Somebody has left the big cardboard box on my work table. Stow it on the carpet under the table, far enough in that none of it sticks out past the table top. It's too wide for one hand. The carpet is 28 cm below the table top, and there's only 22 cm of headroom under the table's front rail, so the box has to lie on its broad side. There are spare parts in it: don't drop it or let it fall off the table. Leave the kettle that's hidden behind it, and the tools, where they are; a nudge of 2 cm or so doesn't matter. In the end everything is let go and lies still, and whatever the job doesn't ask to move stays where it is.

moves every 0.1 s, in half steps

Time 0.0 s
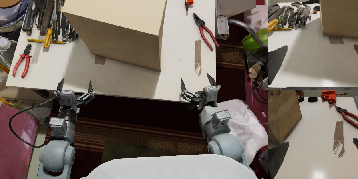C572 R557708332481530594598502519102e591679174 L447705330508527596600500492101e434681167

R497486514503488490500 L495492518502506498460
R492472527505476480500 L487486535502510498460
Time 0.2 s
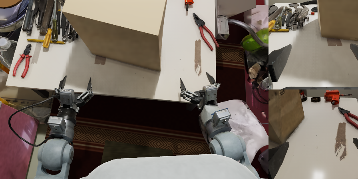C572 R555707334477530592597497525102e595679176 L448704332511527596599498489082e433682169

R495462538508472477500 L478482547502510500460
R495462538508472479500 L482482547504512498460e450514548
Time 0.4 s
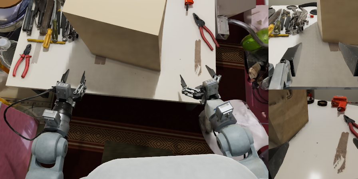C572 R554703337469530590593489535102e602679182 L446703336515526595599497485053e429684174

R495464540508472477500 L482482547504512498460e450512550
R495466540506472476500 L482486547502510498460
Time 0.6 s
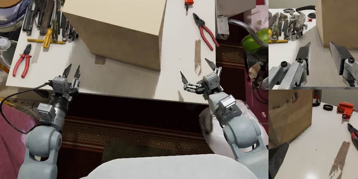C572 R553699341462531587587480545102e610678189 L445701341520524595598497480024e424685179

R493466540506472476500 L484484547502510498469
R493464540508472479500 L485484545502512498483
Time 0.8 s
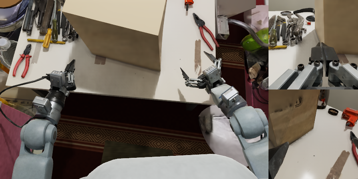C572 R552696344456532583580472553102e616676196 L444699345524523594597496476001e421687184

R493466542508472479500 L485484545504512498500
R493466544508472477500 L486486547504510498500
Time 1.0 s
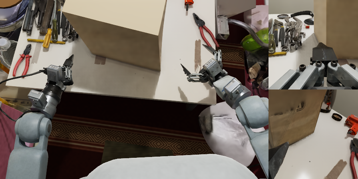C572 R551693348450534579571465561102e622674204 L443697350529522593596495472000e417688189

R489464541508472477500 L488486547502510496500
R487464541508472477500 L493486546502512496500
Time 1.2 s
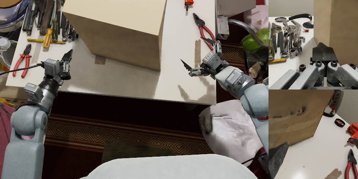C572 R549689352444537574561458567102e627671213 L443695354533520592594494468000e415688194

R487466543508472479500 L495488546502512498500
R487466545508472479500 L495488546502510498500
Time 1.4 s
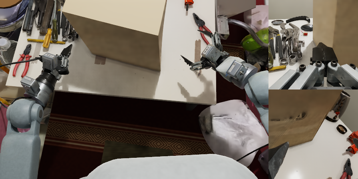C572 R547686356440540569550452572102e631668222 L442694359537519591593493463000e412689200

R487468545508472477500 L497488546502510498500
R486466547508472477500 L499490546502512498500
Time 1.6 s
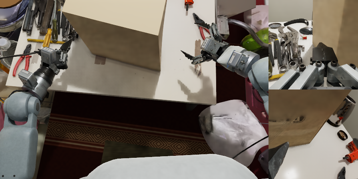C572 R545683359436544563538446575102e633665231 L442693363541518589591493459000e410689206

R484466547508472479500 L499490546502512496500
R484464549508472479500 L498488548502512496500
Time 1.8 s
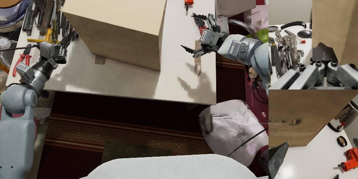C572 R543680363433548557525442577102e632663241 L443691368546516587589492455000e409689211

R485468545505474480500 L501490544502510498500
R487470541505478484500 L499492538502508498500
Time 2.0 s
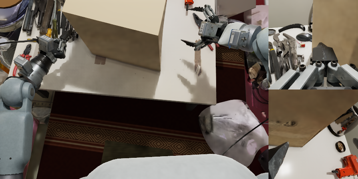C572 R542677367431551552513439578102e631662249 L443690372549515586587492452000e407689217

R489476533505484486500 L502494528502508498500
R497486520503492492500 L499498516
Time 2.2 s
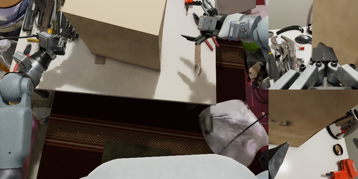C572 R541675370431553549507437578102e629661255 L443689374551514585586491450000e407688220

R495490516502492494500 L501498514500502500500
R493494516503492492500 L503498514500504498500
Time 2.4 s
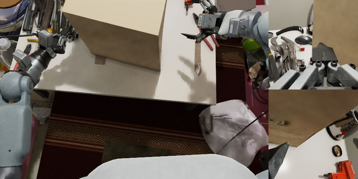C572 R541675371431554548504437577102e629661257 L443689375551514585586491449000e407688221

R493488516502492494500 L503496514
R493490512502492494500 L499500512500504500500
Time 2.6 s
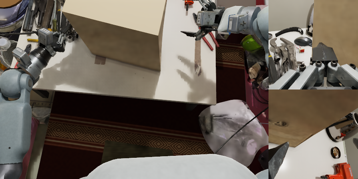C572 R540674372431556546499436577102e628660261 L444689377553514584585491448000e407688224

R497492514500494494500 L501498510
R495492514500492496500 L499498514502502500500
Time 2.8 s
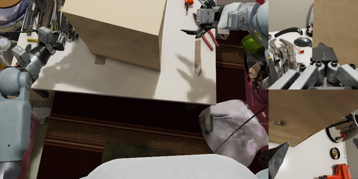C572 R539673374431557544496436576102e627660263 L444688378554513583584491447000e406688225

R495492514502492494500 L503498512502504498500
R497496510 L501502508
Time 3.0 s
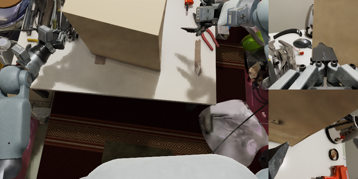C572 R539672375431558543493435576102e626659265 L444688379555513583584491446000e406688226

R498496504
hold
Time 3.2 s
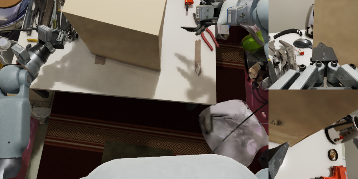C572 R538672375431558543492435576102e625659266 L444688380555513583584491446000e406688227

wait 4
R480502502 L508498497
R462504505 L514498495500504500500
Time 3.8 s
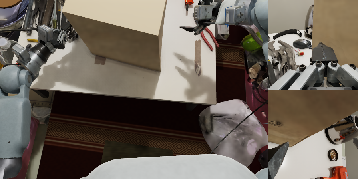C572 R536672376431559543492435576102e624660267 L445688379556512582583491445000e406688227

R449504506 L521498494
R449502506 L518498495498504500500
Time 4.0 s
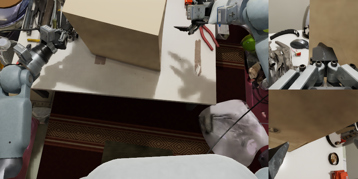C572 R531673376431559543492435576102e622661269 L447688379557513581582491444000e406688227

R454500505 L527496494498506500500
R460500505 L535494495500508498500
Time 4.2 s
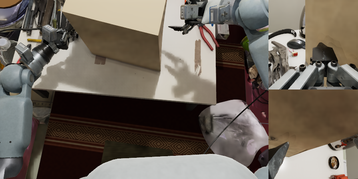C572 R527674377431559543492435576102e620662271 L449688378559513580581490442000e406688228

R468498502500498502500 L535494495500508498500
R474496498 L531496492500506498500
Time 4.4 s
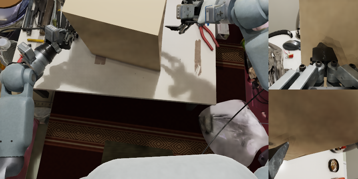C572 R525673377431559542492435576103e618662272 L452687378560512579580490441000e407688228

R480494497500498504500 L529494492502506498500
R479492492 L533492488502508498500
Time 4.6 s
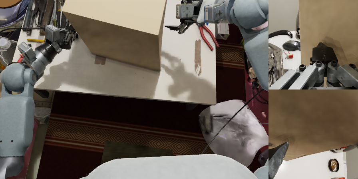C572 R524674377431559543492436576103e618662273 L452687378560512579580490441000e407688228

R481478491 L531480486502508498500
R483466491502496504500 L529466486502508498500
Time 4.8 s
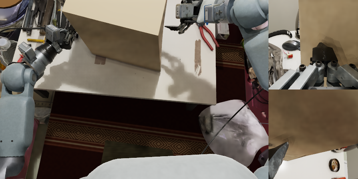C572 R524673377431559542492436577104e618662273 L452687378560513579580489441000e407688228

R484450475504496504500 L528450468502506498500
R485440459504498504500 L528434452504506498500
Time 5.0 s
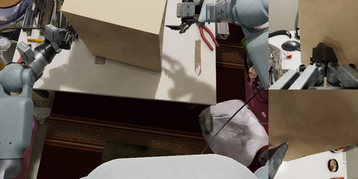C572 R525669375431559543492436576104e619661273 L452684375560513579580489441000e406688226

R484456467504496504500 L527450464506508498500
R481478483502496504500 L525470482504506498500
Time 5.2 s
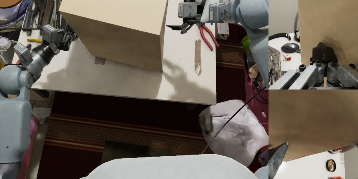C572 R525666373431558543492435576104e620660272 L452681373560513579580490441000e405687224

R483492491 L525482488502506498500
R483490491 L525480488504506496500
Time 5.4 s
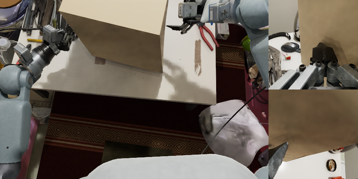C572 R525666373431558543492435576104e620660272 L452681373560513579580490441000e405687224

R483490491 L525480488504506496500
R483490491 L525480490504506496500
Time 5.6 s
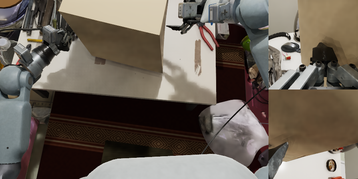C572 R525666373431558543492435576104e620660272 L452681373560513579580490441000e405687224

R483490491 L525480490504508498500
R483490491 L525480490504508498500
R483490491 L525480490504506498500
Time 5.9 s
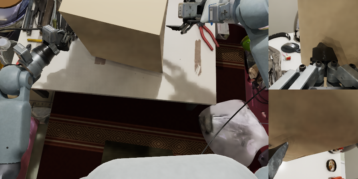C572 R525666373431558543492435576104e620660272 L452681373560513579580490441000e405687224

R483490491 L525482490504506496500
R482490493 L525482490504506496500
R482490493 L525482490502506498500
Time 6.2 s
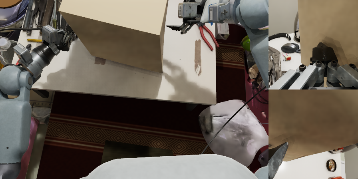C572 R525666373431558543492435576104e620660272 L452681373560513579580490441000e405687224

R483490491 L525482490502506498500
R482490493 L525480490504506498500
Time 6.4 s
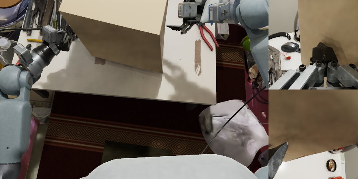C572 R525666373431558543492435576104e620660272 L452681373560513579580489441000e405687224

R482490493 L525480490504506498500
R483490491 L525480490504506498500
R485486463502496504500 L527476460504508498500
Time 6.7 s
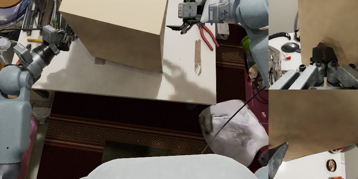C572 R525666372431558543492435576104e621660271 L452681372560513579580490441000e405687223

R489482435502496504500 L529472430504508496500
R489480433502496504500 L530470426504506496500
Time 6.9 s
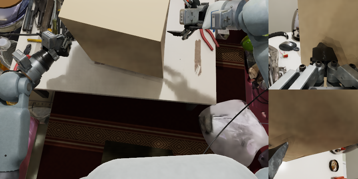C572 R525665366431558542492435576104e624660267 L453680366561513579580489440000e405687217

R489480435502494504500 L530470426504506498500
R489480433502494504500 L530468420504506498500
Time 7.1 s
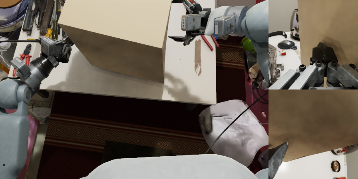C572 R526664360430558542491435576104e626660263 L453679360560512579580490441000e405686211

R489480429502494502500 L530468416502506498500
R488484451502494502500 L528474442502506498500
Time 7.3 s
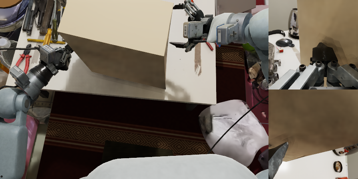C572 R526663354430558541490435576104e629659260 L454678353560513579580489441000e405685204

R489484453502494504500 L530474442504508498500
R490486441500492504500 L532472426504508498500
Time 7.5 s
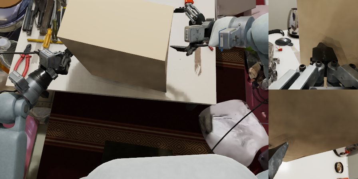C572 R526663350429558540489435576104e630658257 L454678348560513579580490441000e405684199

R493484433502492502500 L533470414504506498500
R491486455502494502500 L531472440504506496500
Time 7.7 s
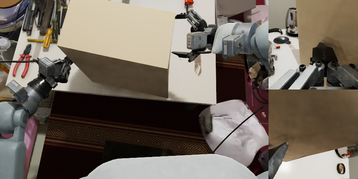C572 R527662345429559539488435575104e633657253 L455677342560513579580490441000e406682192

R491486455502492504500 L533472440504508496500
R492486443502490504500 L534472426504508498500
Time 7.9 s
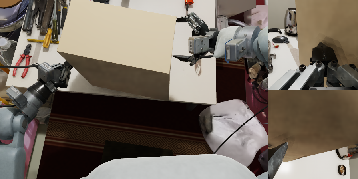C572 R527661341428558537487435575104e634656251 L455676337560513579580490441000e407681187

R495488437502492502500 L536474414504508498500
R491490457502494504500 L532474442504506496500
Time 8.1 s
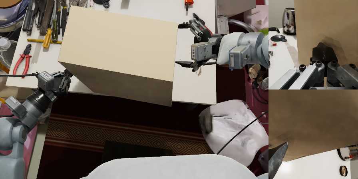C572 R528661336427558536485435575104e636654247 L456676330560513579580489441000e409678180

R491490457500492504500 L532478442502506498500
R492490445500490504500 L533476428504508498500
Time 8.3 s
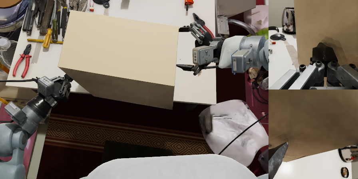C572 R529661333426558535484435575104e638653244 L457676325560513579580489441000e412676175

R495490435502490502500 L536476416504508498500
R491492455502492504500 L532478444504506498500
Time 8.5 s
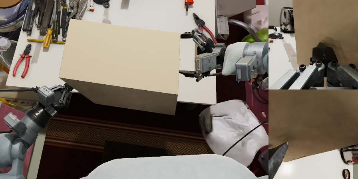C572 R529660328426558533482435574104e640651240 L458675319560513579580489441000e415673168

R491494457500492504500 L534480442504508498500
R492494445500490504500 L535478428504508498500
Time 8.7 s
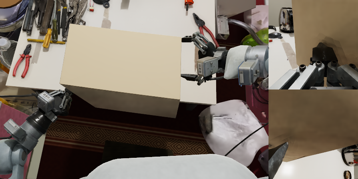C572 R530661324425558531481435574104e641649236 L458675314560512579580490441000e417670163

R493494435502490502500 L536482416502508498500
R491494455500494504500 L534480444504506498500
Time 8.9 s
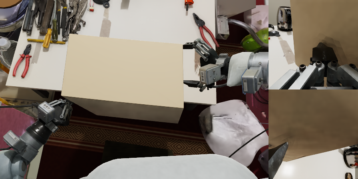C572 R530661319424558530479435573104e642648232 L459676307560512579580489441000e422665157

R491498455500492504500 L534484446504506498500
R492502443500490504500 L537486431504508498500
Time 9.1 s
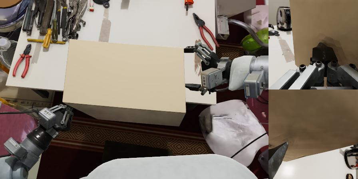C572 R531661316424558529477435572104e642648229 L460676302560512579580490441000e425661153

R493506433500488504500 L536492420502508498500
R489500453500492504500 L532486450502506498500
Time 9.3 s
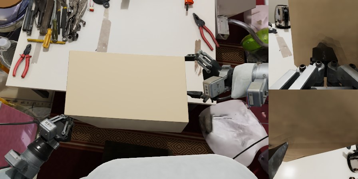C572 R531662311423558526475435572104e641651225 L461677296560512579580489441000e430656147

R491508457498494504500 L532494452502506498500
R494518445498492504500 L535502438506508498500e517436465
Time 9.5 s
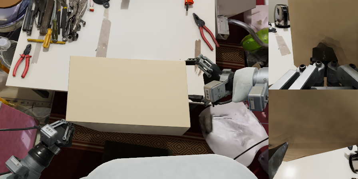C572 R532663309423558525475435572105e640652223 L462678293560512579580490441000e432653145

R493526437498492504500 L535514428502508498500e513422463
R490540447498494504500e483516439 L532534442500506498500
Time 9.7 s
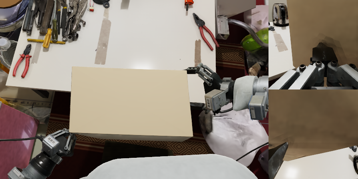C572 R533668303422559523473436572105e637657215 L463681285560512579580491441000e434645141

R489552457498496506500e486506441 L531548458500506496500
R489558461496496506500 L529554466500506496500e482490501
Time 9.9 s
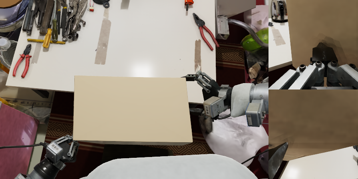C572 R533675300422559523472436572105e636657210 L464688282560512579580491441000e435644140

R486530471496496506500 L526526478502506496500e466484503
R484530479498498506500 L525530486498506496500
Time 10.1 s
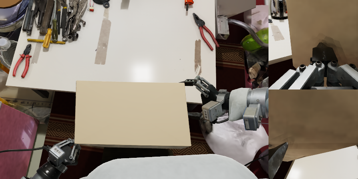C572 R534679298422559522472436572105e634658206 L464692280560513579580490441000e433643141

R483548485502498506500 L525546492496508496500
R479560480502498506500 L525560494496506498500
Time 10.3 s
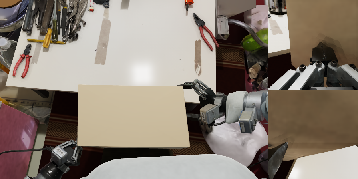C572 R534685298422559523472435571105e633660203 L464699280560515579580488441000e431645142

R481532483500498506500 L524532496498506498500e475512512
R479530480501498508500e488504473 L524530498496506496500e471510514
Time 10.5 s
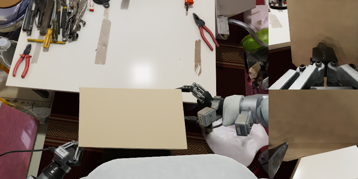C572 R534690298423559524472435570105e631661200 L464704280560516579580487442000e430647143

R481544485508498507500 L526544496496508496500
R480556476503498508500 L524560496492506495500
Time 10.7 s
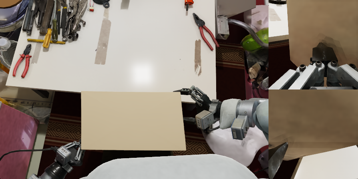C572 R534696297423558526472432568105e629662197 L464711279560518578580485442000e428649145

R479528480501498508500 L524530498496506496500
R479526480507500509500 L526530502494506498500
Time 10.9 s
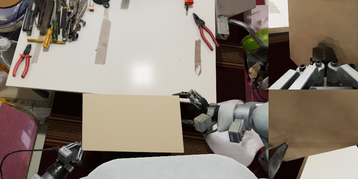C572 R534701297423557527473431567105e626664193 L464716280560520577580483443000e428652146

R479534482518502507500 L526546506490508497500
R478546474516502507500 L526558506486508495500
